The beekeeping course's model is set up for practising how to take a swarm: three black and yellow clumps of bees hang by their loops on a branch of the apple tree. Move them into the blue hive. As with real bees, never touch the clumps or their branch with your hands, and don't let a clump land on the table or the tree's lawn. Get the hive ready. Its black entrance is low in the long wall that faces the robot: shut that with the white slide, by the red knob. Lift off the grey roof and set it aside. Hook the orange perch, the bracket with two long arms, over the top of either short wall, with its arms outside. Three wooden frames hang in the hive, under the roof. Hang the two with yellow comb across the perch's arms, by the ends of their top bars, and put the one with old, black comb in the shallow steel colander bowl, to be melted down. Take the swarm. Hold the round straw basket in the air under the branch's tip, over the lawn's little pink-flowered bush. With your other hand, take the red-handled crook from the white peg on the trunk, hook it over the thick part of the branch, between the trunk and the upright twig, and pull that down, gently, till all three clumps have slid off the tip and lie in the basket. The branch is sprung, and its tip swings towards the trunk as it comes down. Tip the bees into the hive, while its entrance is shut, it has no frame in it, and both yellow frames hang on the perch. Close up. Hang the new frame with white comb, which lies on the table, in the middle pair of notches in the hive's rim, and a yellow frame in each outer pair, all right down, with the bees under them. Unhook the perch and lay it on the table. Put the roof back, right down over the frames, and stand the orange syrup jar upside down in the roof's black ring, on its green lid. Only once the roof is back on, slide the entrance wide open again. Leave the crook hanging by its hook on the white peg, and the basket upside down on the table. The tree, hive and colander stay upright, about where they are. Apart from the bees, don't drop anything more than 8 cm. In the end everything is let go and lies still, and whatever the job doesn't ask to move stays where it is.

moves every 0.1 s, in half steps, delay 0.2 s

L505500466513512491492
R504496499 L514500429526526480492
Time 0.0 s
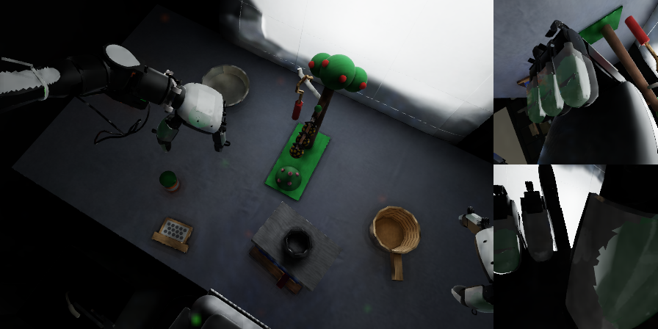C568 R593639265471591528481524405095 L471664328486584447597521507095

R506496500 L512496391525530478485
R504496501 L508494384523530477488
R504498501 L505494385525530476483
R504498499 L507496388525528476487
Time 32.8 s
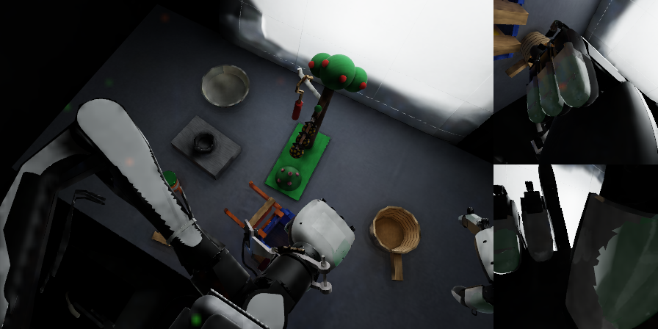C568 R593639265471591528481523405095 L530655267528593476565500576089

L501510498499500502475
L502502499500500500483
L502500499500500500486
L500500500500500500486
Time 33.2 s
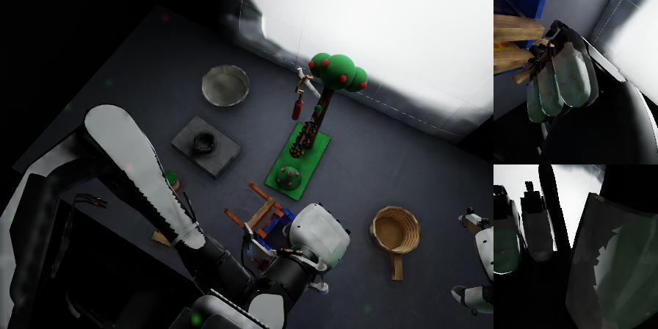C568 R593639265471591528481523405095 L530658267527593476565500576083

L500500500500500500486
L500470500
L500440500
L504418499
L502416501
L490430528500512500490
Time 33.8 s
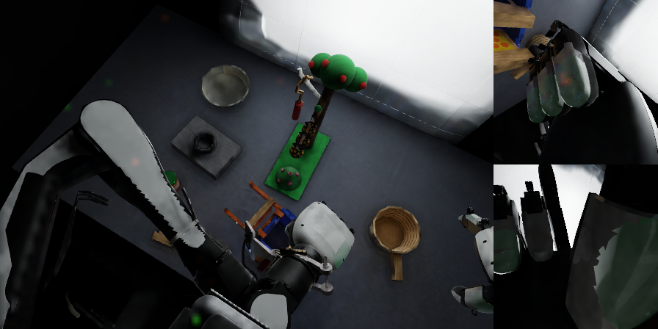C568 R593639265471591528481523405095 L531650266527593475566501575083

L480442555499526504490
L455454585496534505490
L435460606495536503490
L414472613495532495490
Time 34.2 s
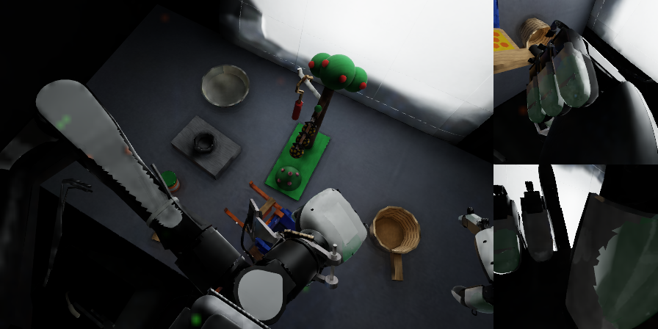C568 R593639265471591528481523405095 L529639271517594471580504559083

L400480611493532488490
L385500601496526486490
L372516593496518486490
L388536574498508491490
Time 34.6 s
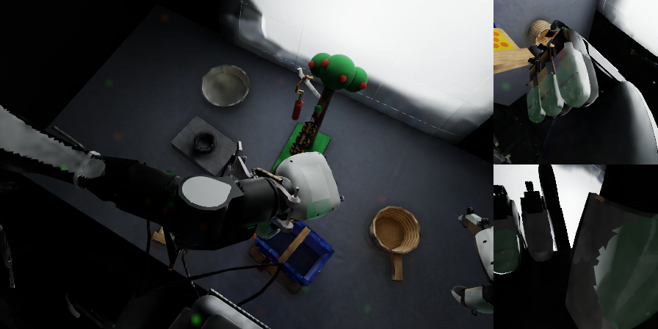C568 R593639265471591528481523405095 L517636285510594466593504537083

L411546558500496494490
L448530537502494499490
L473512522509502505490
L492500506
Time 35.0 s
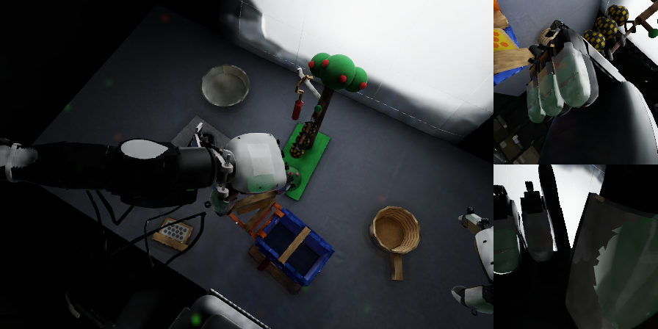C568 R593639265471591528481523405095 L501644294512592464594501534083

hold
hold
hold
hold
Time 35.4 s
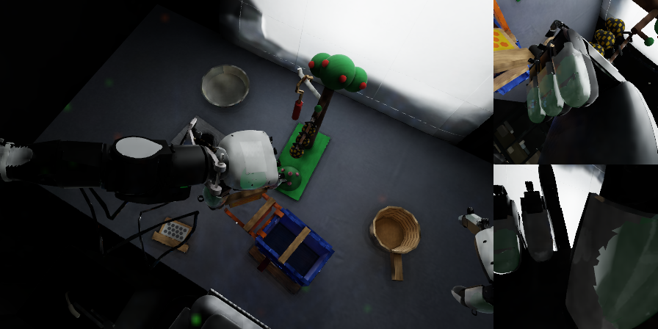C568 R593639265471591528481523405095 L500644295511593465594501533083

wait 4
L499514502
L499528502
L495536509506496502490
L495536511508488502490
L495526509509464505490
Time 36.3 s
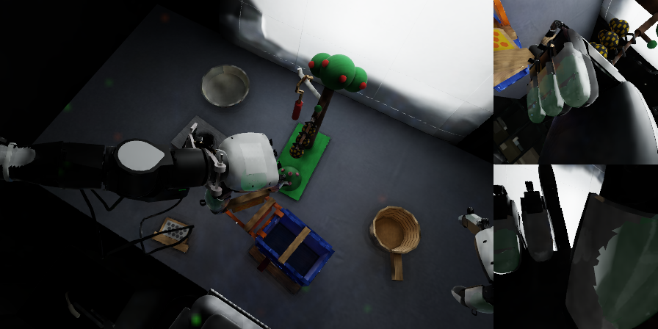C568 R593639265471591528481523405095 L501646293515591461593500536083

L495518503507444504490
L499516487498438501490
L499518487499444502490
L504530487500468500490
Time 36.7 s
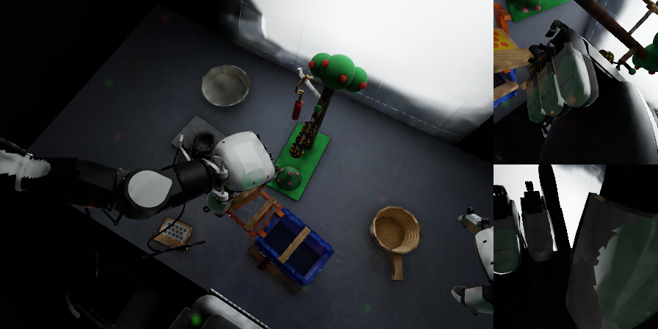C568 R593639265471591528481523405095 L499650296525593472576500565083

L506540485500492500490
L505538489
L501530496
L501518498
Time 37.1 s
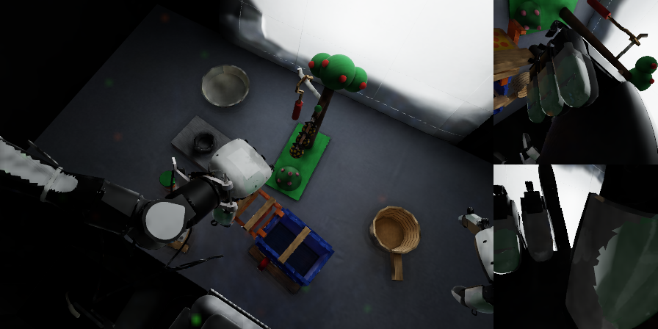C568 R593639265471591528481523405095 L500655294529592475566500575083

L500510500
L500504500
hold
hold
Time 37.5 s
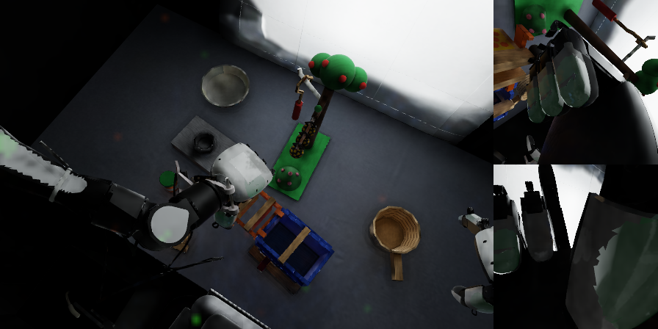C568 R593639265471591528481523405095 L500657294528593475566500575083

L500502500499500502515
L500502500499500502515
L500500500500500500512
L500500500500500500507
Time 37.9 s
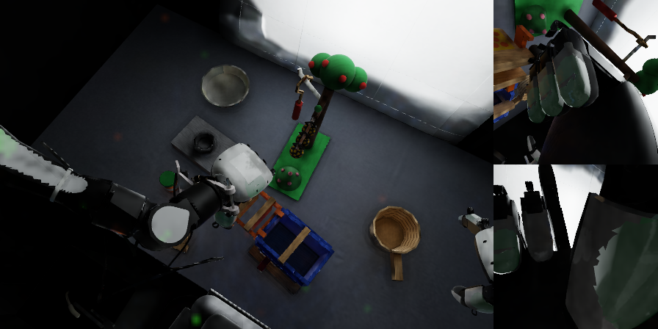C568 R593639265471591528481523405095 L500658294528593475566500575086

L500500500500500500506
L500500500500500500505
L500500500500500500505
L500476500
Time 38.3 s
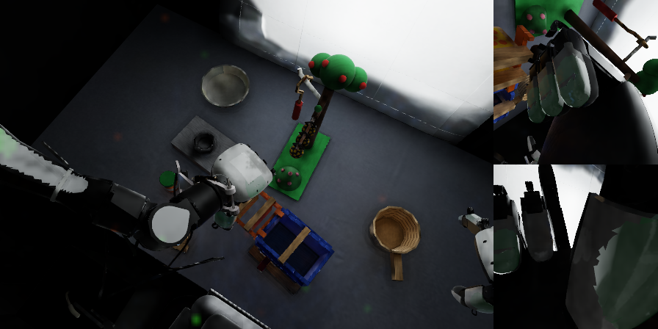C568 R593639265471591528481523405095 L500658294528593475566500575089

L499450502
L524442482494498492500
L544450462489498487500
L565466437486500484500
L580474423485504481500
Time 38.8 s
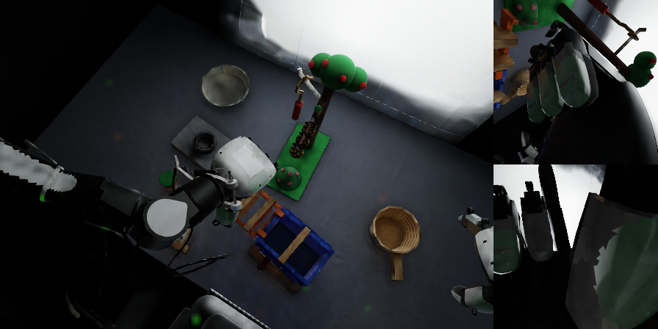C568 R593639265471591528481523405095 L503649293531592474564500576089

L589486413485506481500
L592492409485506481500
L574514423487508486500
L551532446492508492500
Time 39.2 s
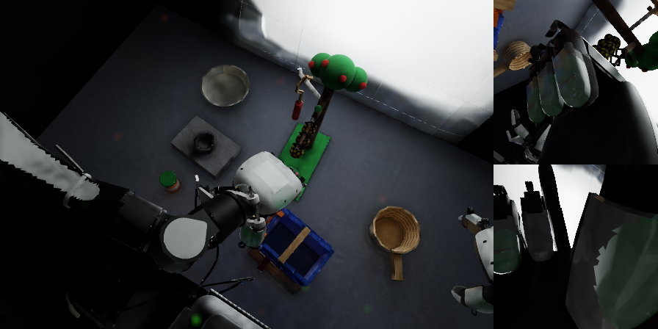C568 R593639265471591528481523405095 L517646279542584465564500577089

L523530469496506499500
L508516486
L504504493
hold
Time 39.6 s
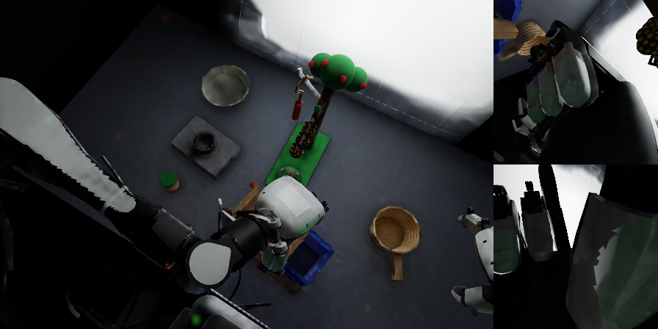C568 R593639265471591528481523405095 L524649272544580460567501574089

hold
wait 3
L498514501
L498530501
L496534501
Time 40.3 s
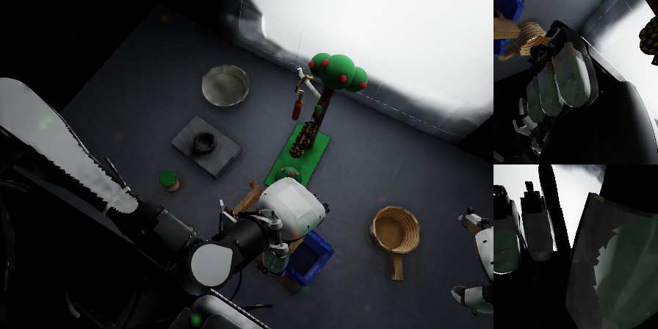C568 R593639265471591528481523405095 L524650273544580460567500575089

L498530499
L501526498
L501526496
L501518496500500500475
